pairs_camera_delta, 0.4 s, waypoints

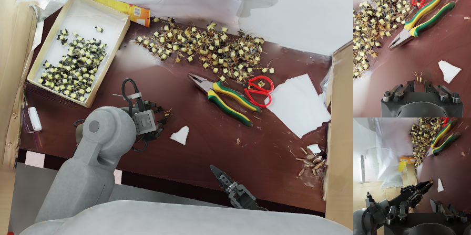R 84 118 954, -63 -66 41, 20 37 91, 48. L -32 -7 1088, 35 -15 92, 29 96 4, 22. Camera 1079, 0 -19 -98

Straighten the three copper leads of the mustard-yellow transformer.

R: position x=+0 y=+0 z=+0 grip=-1 | L: position x=+1 y=-1 z=-1 rotation rx=-3.4 ry=+5.0 rz=+0.6 grip=+1
